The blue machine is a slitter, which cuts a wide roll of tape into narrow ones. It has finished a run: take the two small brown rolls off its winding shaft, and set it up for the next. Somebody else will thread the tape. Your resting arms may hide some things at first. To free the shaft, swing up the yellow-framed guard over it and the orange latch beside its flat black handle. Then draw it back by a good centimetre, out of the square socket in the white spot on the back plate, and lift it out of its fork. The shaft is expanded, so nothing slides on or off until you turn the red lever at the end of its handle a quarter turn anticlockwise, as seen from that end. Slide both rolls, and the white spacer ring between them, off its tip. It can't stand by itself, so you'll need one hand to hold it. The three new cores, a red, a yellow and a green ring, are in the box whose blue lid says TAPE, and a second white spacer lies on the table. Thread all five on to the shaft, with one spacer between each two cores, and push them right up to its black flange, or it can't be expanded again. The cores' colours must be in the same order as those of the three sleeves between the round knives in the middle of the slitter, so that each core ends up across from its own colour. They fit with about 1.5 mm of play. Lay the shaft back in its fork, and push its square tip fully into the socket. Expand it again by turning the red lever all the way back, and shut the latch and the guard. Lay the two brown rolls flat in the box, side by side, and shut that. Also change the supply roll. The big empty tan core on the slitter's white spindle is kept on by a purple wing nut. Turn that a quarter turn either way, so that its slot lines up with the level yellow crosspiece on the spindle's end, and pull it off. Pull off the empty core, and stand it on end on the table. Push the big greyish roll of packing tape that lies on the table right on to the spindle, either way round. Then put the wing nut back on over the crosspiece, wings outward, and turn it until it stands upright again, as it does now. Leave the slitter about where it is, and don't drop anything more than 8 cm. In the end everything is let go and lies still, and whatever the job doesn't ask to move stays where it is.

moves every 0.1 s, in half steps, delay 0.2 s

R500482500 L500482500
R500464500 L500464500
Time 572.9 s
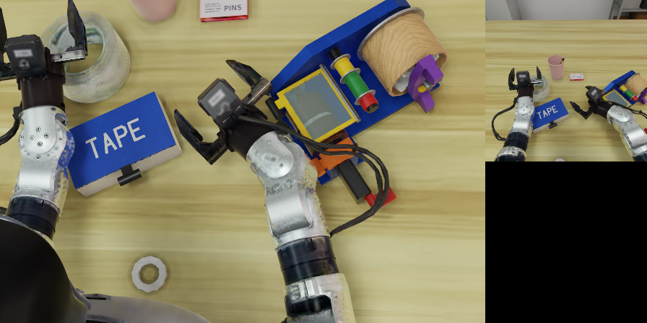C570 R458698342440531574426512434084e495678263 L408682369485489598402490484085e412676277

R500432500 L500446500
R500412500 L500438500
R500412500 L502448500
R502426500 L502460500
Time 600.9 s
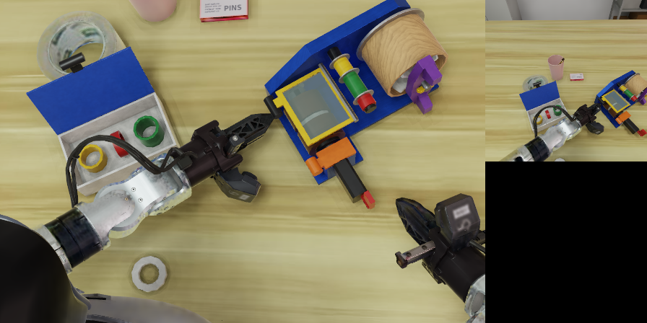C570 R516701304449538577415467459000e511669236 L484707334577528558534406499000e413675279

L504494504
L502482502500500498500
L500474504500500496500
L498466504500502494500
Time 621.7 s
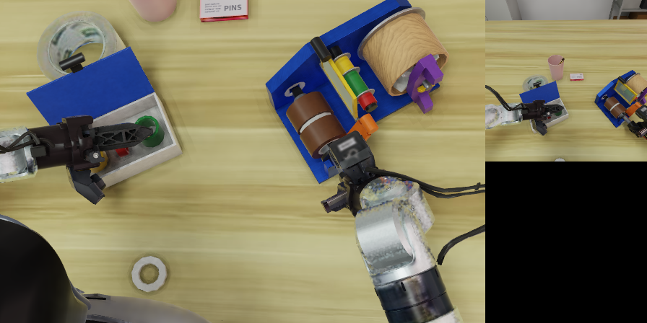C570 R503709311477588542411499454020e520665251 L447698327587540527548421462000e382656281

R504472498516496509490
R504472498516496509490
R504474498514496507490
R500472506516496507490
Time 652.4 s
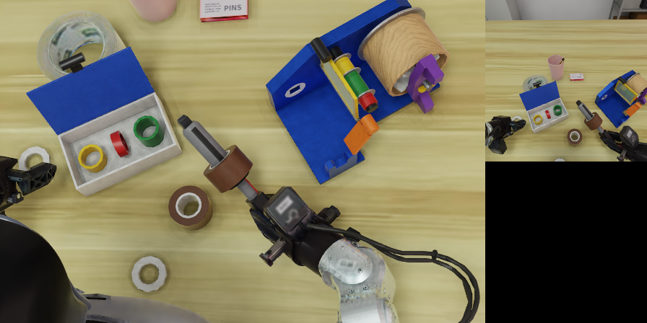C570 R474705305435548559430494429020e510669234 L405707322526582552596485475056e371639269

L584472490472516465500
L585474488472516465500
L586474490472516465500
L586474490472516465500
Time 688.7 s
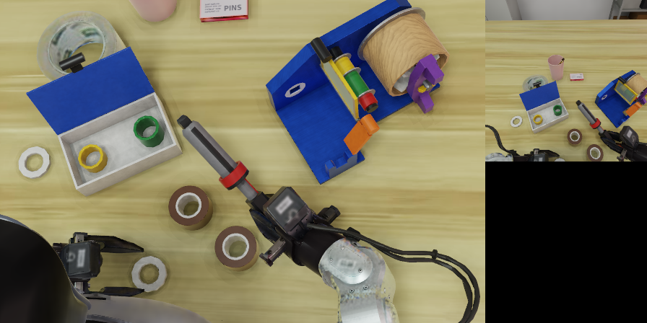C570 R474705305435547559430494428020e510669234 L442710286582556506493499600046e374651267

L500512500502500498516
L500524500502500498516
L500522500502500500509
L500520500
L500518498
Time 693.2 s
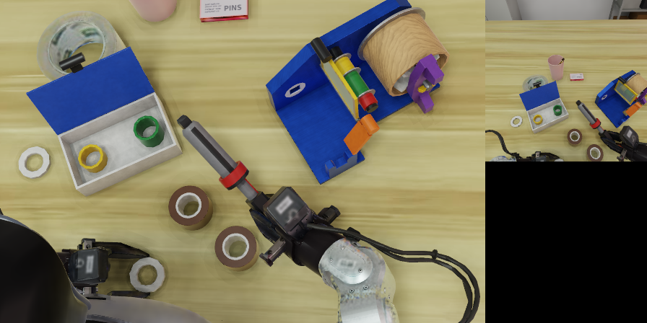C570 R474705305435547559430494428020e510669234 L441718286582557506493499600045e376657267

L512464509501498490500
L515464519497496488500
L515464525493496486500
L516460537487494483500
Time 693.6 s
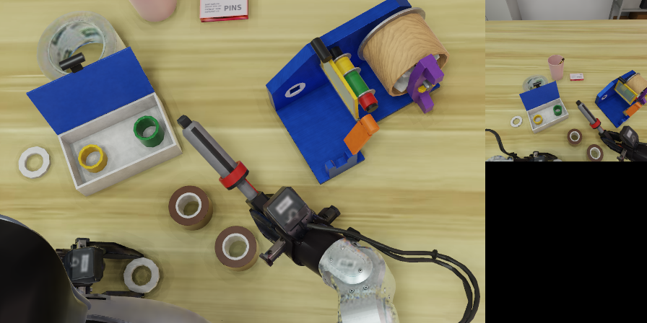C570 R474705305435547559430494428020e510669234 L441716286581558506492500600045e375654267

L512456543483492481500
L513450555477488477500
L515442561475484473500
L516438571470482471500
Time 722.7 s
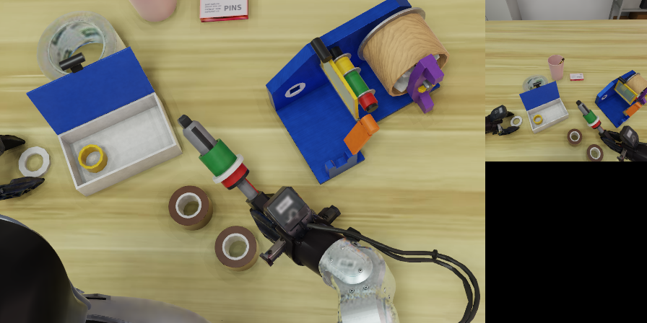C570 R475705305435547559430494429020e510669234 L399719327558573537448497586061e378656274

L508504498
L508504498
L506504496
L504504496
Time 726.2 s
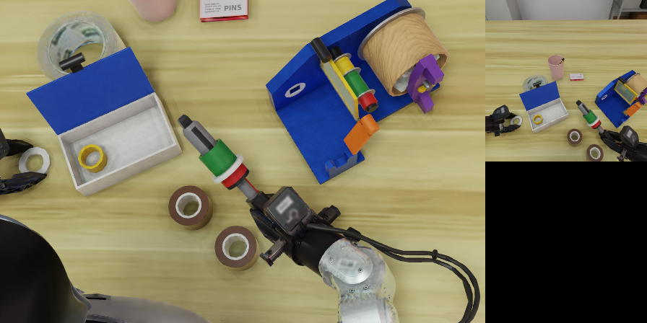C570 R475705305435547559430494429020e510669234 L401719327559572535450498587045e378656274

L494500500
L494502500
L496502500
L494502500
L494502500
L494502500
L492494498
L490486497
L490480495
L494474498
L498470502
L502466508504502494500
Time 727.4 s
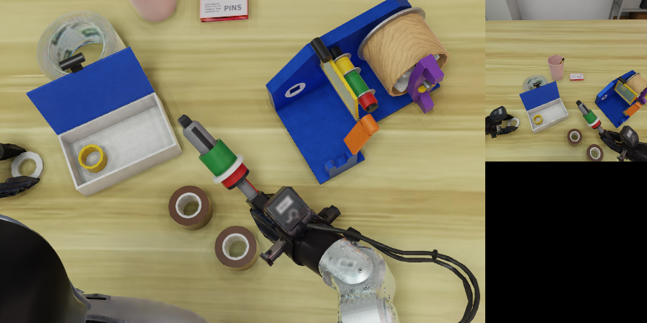C570 R475705305435547559430494429020e510669234 L398719325556575534449499586045e377654273

L512462509503502490500
L519462511501502486500
L529454513499504482500
L533450510495504478500
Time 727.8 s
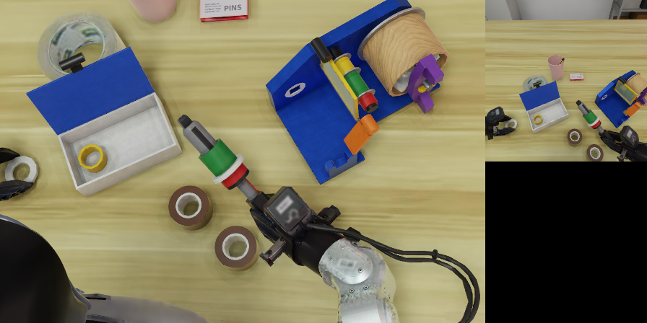C570 R475705305435547559430494429020e510669234 L397716323557576532450501586045e376652272

L545440510491506474500
L552434507486506471500
L566430507484506465500
L575428508482506461500
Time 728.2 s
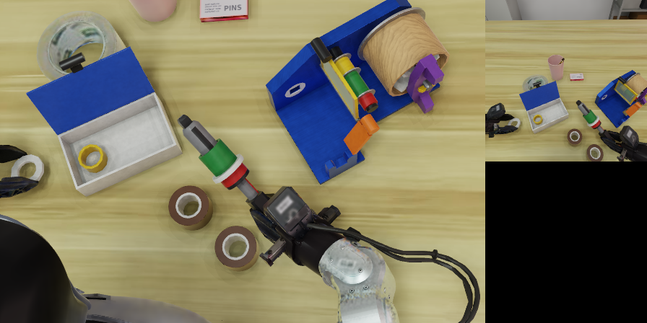C570 R475705305435547559430494429020e510669234 L403711322565572524452514587045e375650273

L581432514482506461500
L585436516480506463500
L565450515486506471500
L565452515487506473500
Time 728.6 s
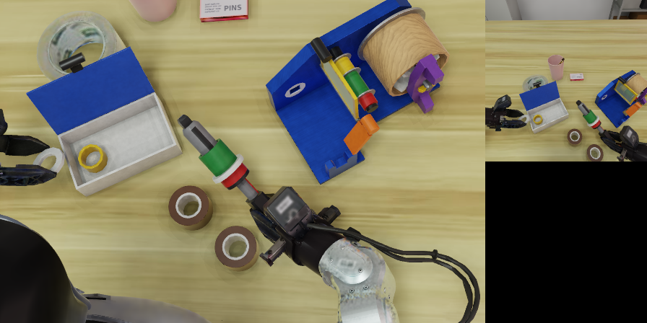C570 R475705305435547559430494429020e510669234 L414703321578561512459535584045e376649276

L571452518486504471500
L565454521489504473500
L565454521487504473500
L571452524484504471500
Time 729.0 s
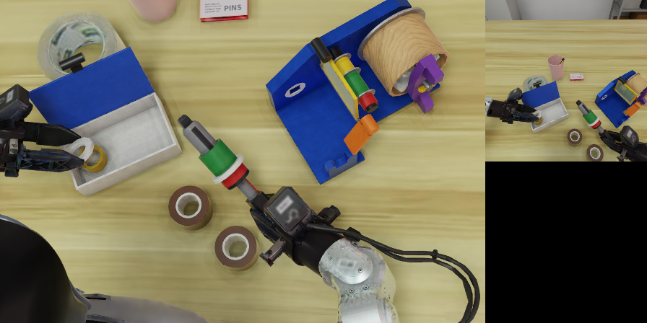C570 R475705305435547559430494429020e510669234 L426697322586551503467551580045e380651281

L567454523487502473500
L565452525487502473500
L567450525487502473500
L569450524487502473500
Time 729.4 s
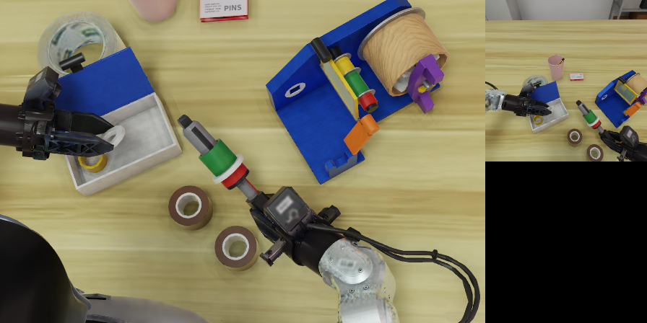C570 R475705305435547559430494429020e510669234 L437693324592539496475564573045e385653287

L543460520493502480500
L537462518497502482500
L537462516497502484500
L541460516497502482500
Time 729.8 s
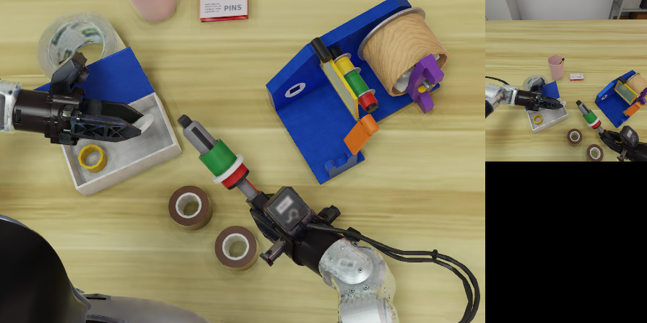C570 R475705305435547559430494429020e510669234 L446689326595530492483573566045e392655292

L535462516499500484500
L529464515501500486500
L527464515501500486500
L527464515503502486500
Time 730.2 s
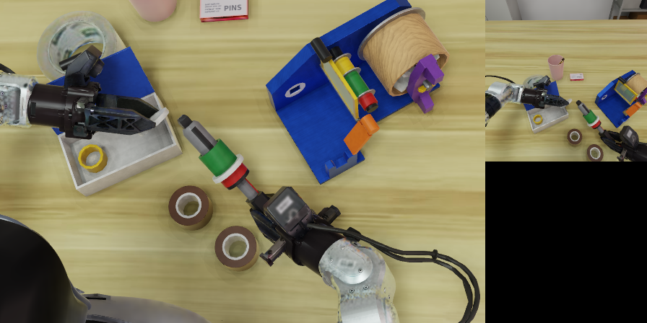C570 R475705305435547559430494429020e510669234 L451688327596525491486578561045e395655294

L525464515503502486500
L525464513503502486500
L523466513503502488500
L517466511505502490500
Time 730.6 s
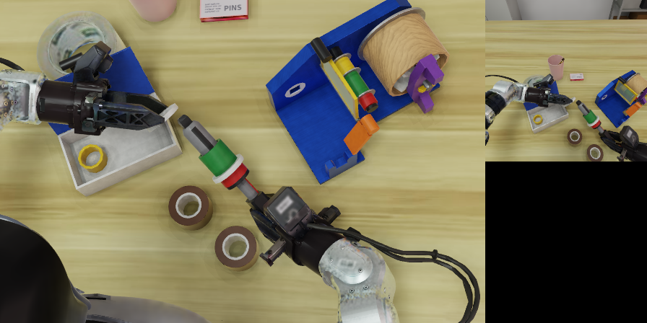C570 R475705305435547559430494429020e510669234 L454687328597522490488580559045e398656295

L513468511507502490500
L510470507509502489500
L511470509510502491500
L511470509510502491500
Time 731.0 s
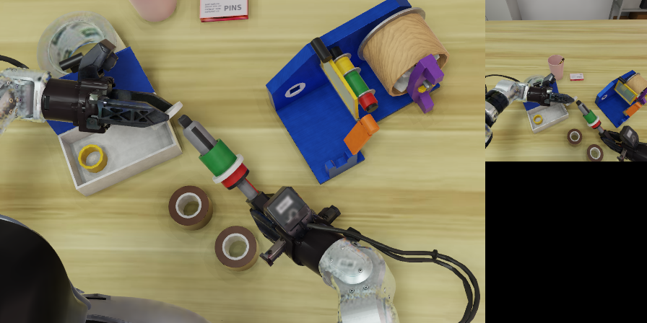C570 R475705305435547559430494429020e510669234 L455686328597520490489581557045e399655296

L509470510508500492500
L508476508508500492500
L506482506506500494500
L502490504
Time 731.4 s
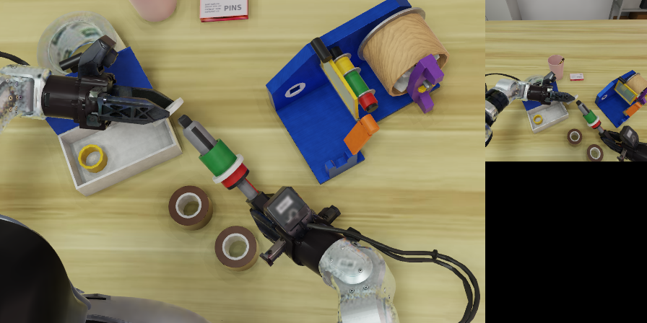C570 R475705305435547559430494429020e510669234 L456684329598518490492580559045e399655296

L502496502
hold
hold
hold
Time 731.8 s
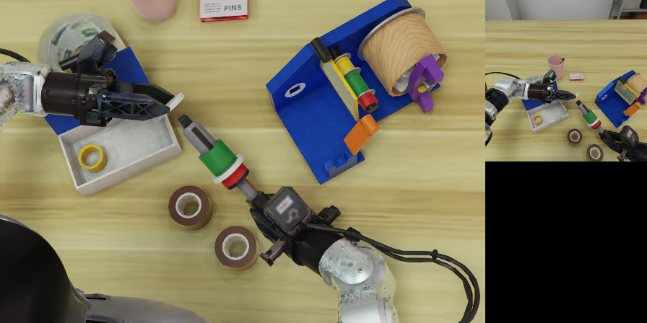C570 R475705305435547559430494429020e510669234 L457682329598517490493579561045e399655296

hold
L506506492
L511512485
L517516479
L517516481
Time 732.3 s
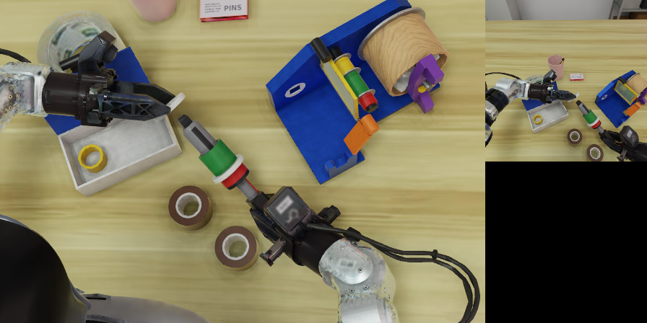C570 R475705305435547559430494429020e510669234 L457683329598517490493579561045e399655296

L517516481
L517516481
L521518479
L521518477
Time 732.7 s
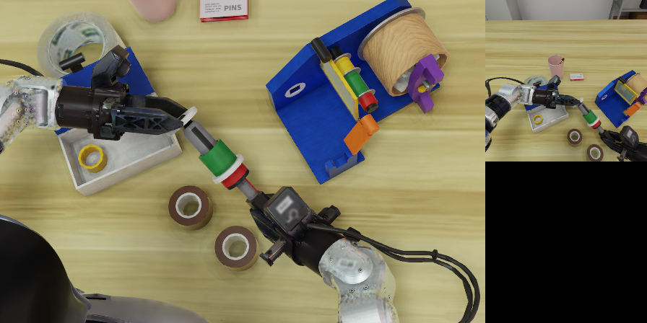C570 R475705305435547559430494429020e510669234 L460686326598517490493579561045e398658294

L519518479
L515516481
L513514483
L511512485
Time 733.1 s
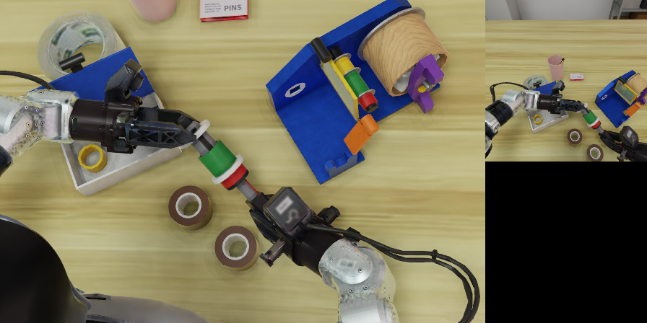C570 R474705305435548559430494428020e510669234 L464688322598517490493579561045e398660292

L511512485
L509512486
L509510486
L505508490
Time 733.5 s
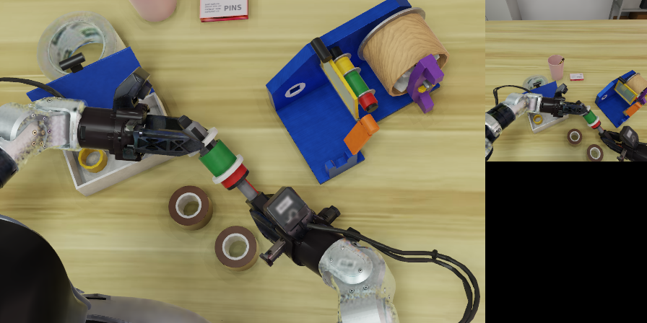C570 R474705305435548559430494428020e510669234 L466690321598517490493579561045e398662291

L504506492
L502504494
L502504494
L502504494
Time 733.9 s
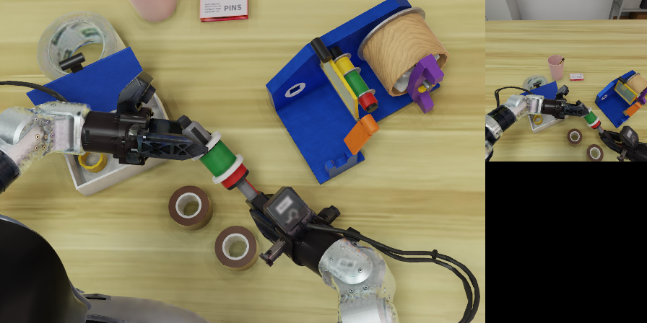C570 R474705305435547559430494428020e510669234 L466690320598517490493579561045e398662290

L500506494
L500504496
L500504496
L500504496
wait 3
L500502498498502502514
L500502498498502502511
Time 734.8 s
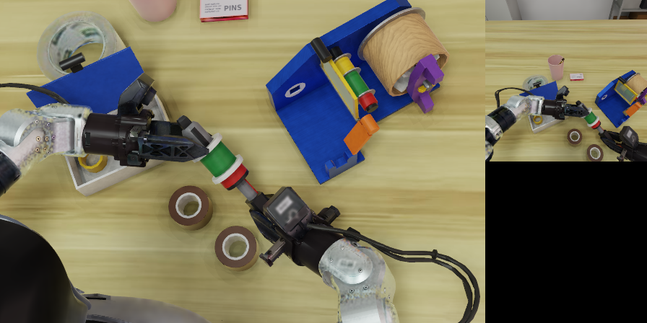C570 R474705305435548559431494428020e510669234 L467691319598516490493579561045e398663290

L500500500500500500506
L500496504
L500496504
L500496504
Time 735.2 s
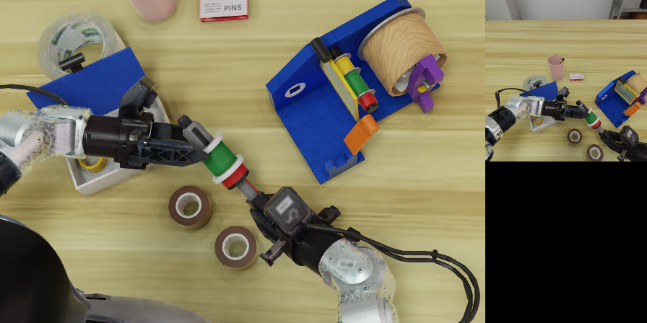C570 R475705305435548559430494429020e510669234 L466691319598517489493580560056e398663290

L486494507
L472490509
L463488512
L461488514
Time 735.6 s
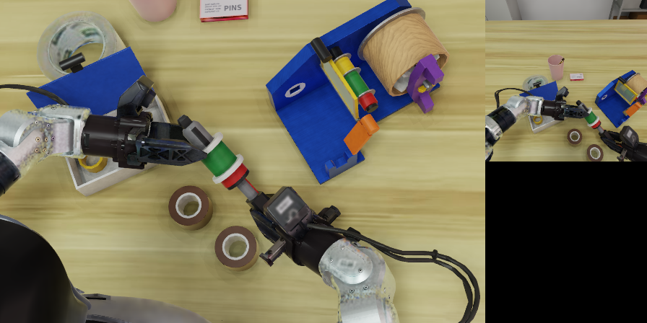C570 R475705305435548559430494429020e510669234 L465691319598516489493580560056e398662290

L463490512
L465492512
L472498507502504508500
L480502505503506514500
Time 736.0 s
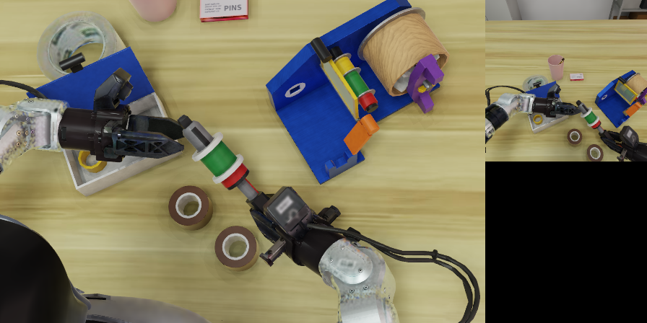C570 R475705305435548559430494429020e510669234 L459689321598515490494580560056e395660290

L482508501505512520500
L480514497505514524500
L478516497508516530500
L474520497508518534500
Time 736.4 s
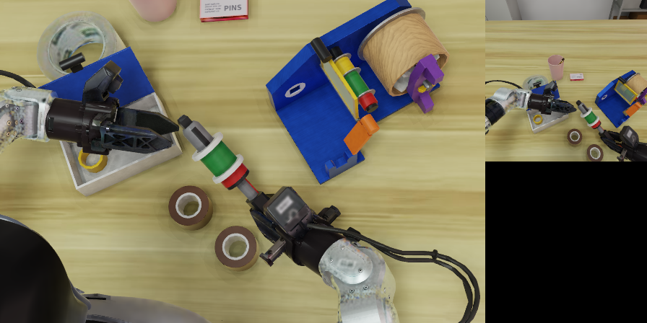C570 R475705305435548559430494429020e510669234 L456688321596522485492578563056e395657292

L472520497508520538500
L470522498508522540500
L466522500510522542500
L464524500510520542500
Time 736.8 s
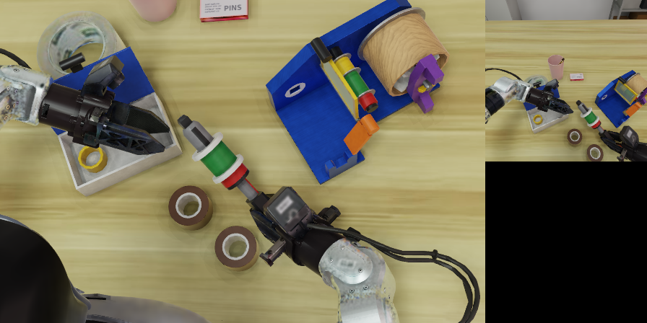C570 R475705305435548559430494429020e510669234 L452691321587543475485571569056e396652296

L466522500510520542500
L466522500510522544500
L464520502510522544500
L466522500510522542500
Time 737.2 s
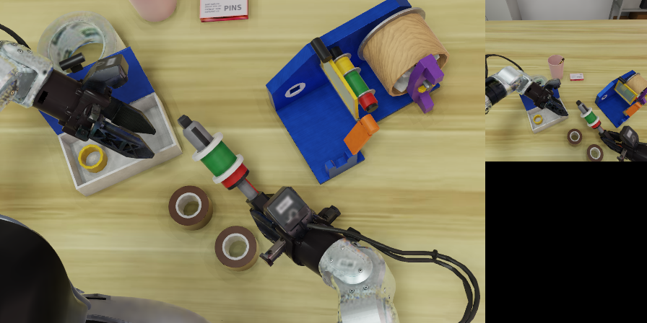C570 R475705305435548559430494429020e510669234 L448694320573560468480563575056e397647299

L464520502510522542500
L464518504510522542500
L464518506510522544500
L462518506510520544500
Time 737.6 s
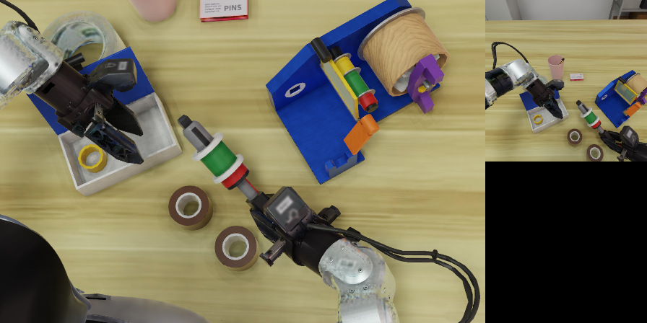C570 R475705305435548559430494429020e510669234 L443697320552577463479553582056e401643301

L460518508512520543500
L460516510512520543500
L462514510512522541500
L461514512512522541500
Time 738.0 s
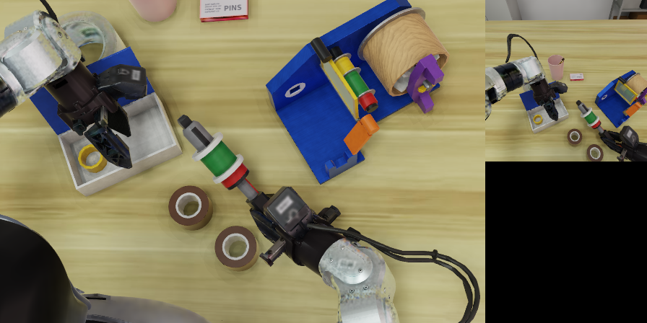C570 R475705305435548559430494429020e510669234 L438700320527588462479544588056e406640303

L459514514514522543500
L461512514514522543500
L461512518516520543500
L463512518516520541500e540490504
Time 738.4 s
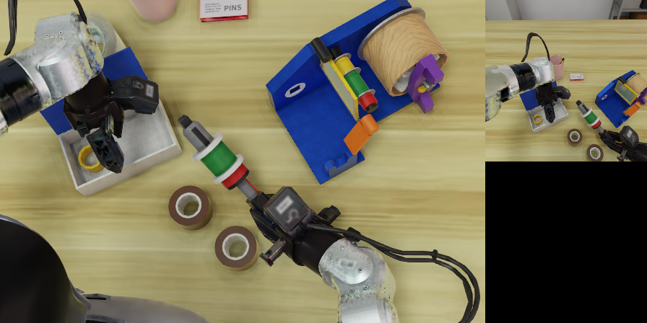C570 R475705305435548559430494429020e510669234 L432703320498594466486533593056e412639305

L465510522516520541500e542492502
L467508520514516535500
L471508518511512527500
L471504524513510525500
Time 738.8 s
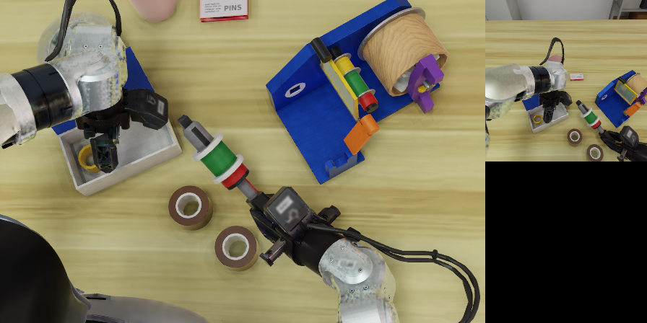C570 R475705305435548559430494429020e510669234 L428706321473593474493525597056e419638305

L473504525515512523500
L473504525515512525500
L475504523515510523500
L481502519511506515500
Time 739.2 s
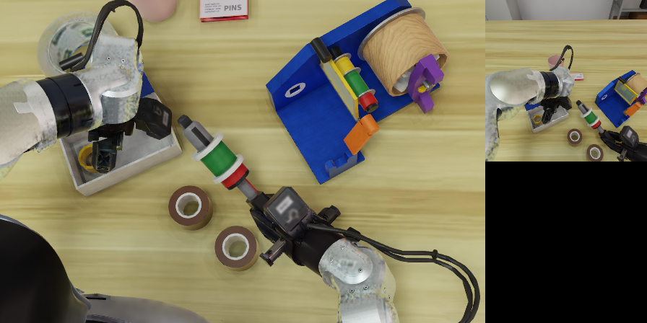C570 R475705305435548559430494429020e510669234 L425707323462590480497521598056e422640304

L481498517509500510500
L485496515506500506500
L487496513506500506500
L489496513506500504500
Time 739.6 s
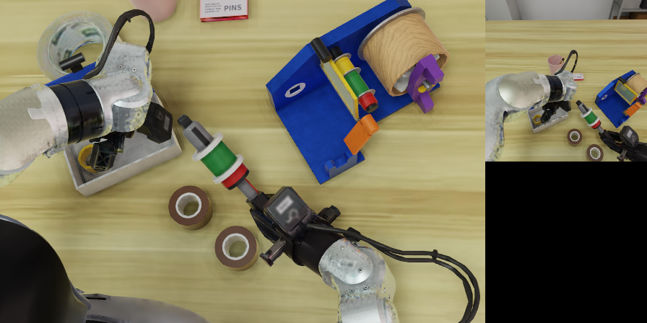C570 R475705305435548559430494429020e510669234 L424708324456588484500518598056e424641304

L489496513506500504500
L493498510504500504500
L494498506
L496498504
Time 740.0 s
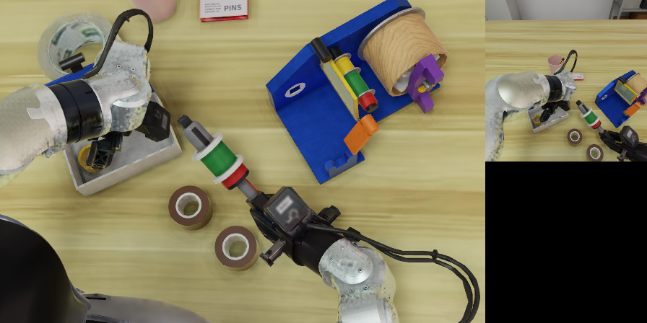C570 R475705305435548559430494429020e510669234 L423708325455588485500516599056e424641304

hold
hold
L494512498500500500495
L488526495500500500495
L484532495502500500494
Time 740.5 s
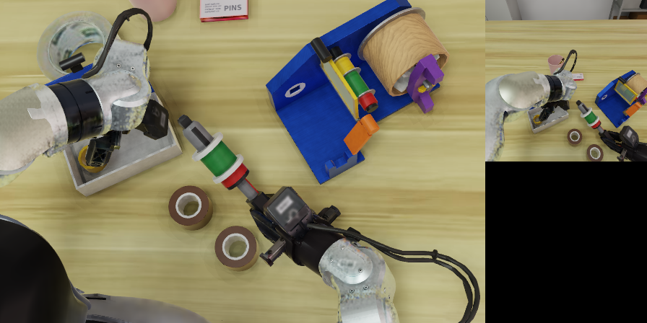C570 R475705305435548559430494429020e510669234 L422708326454588486500515599055e424641304

L484528499502500500494
L488522499502498500494
L494516500502498498495
L496512500
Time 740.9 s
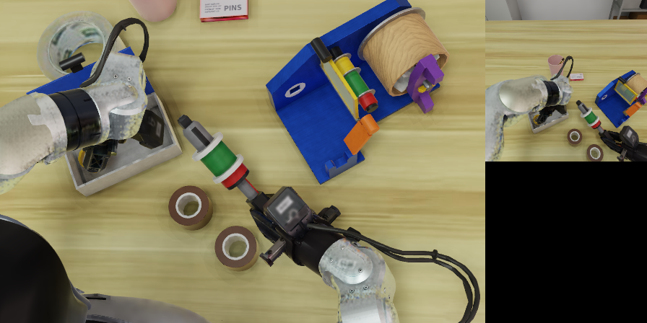C570 R475705305435548559430494429020e510669234 L420713324454588486499516599047e423644303

L496514498
L496516498
L496516498
L496512500
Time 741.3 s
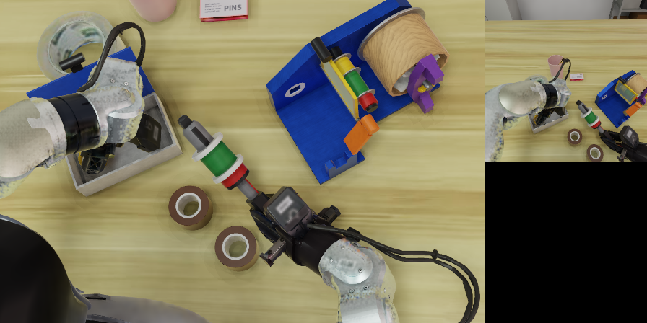C570 R475705305435548559430494429020e510669234 L418715324454588486499515599043e422646303

L500508498
L502504500
hold
hold
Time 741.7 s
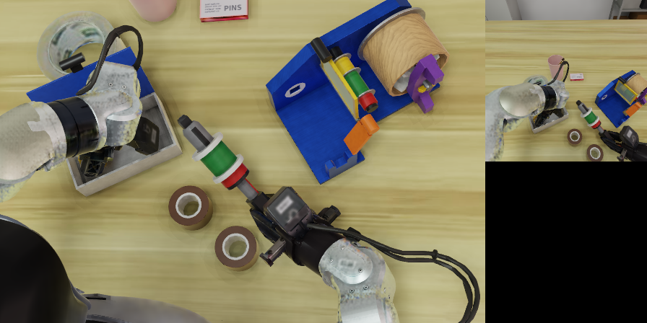C570 R475705305435548559430494429020e510669234 L417717324454588486499515599043e421647303

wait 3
L502502500500502500495
L502500500498502500495
L502500500498500500494
L500500498500500500494
L498500498500500502494
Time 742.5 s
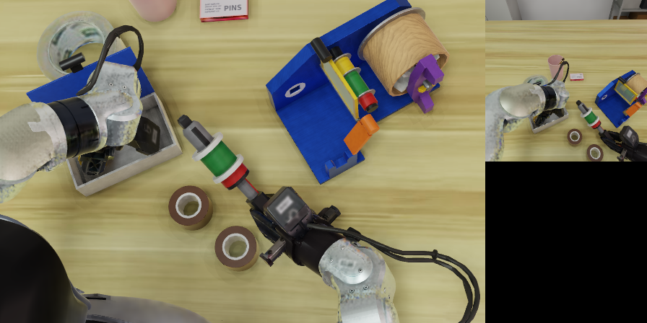C570 R475705305435548559430494429020e510669234 L418717324455588486499515599038e422648303

L500500498500500502494
L500500500500500500495
L500500500500500500495
L500500500500500500507
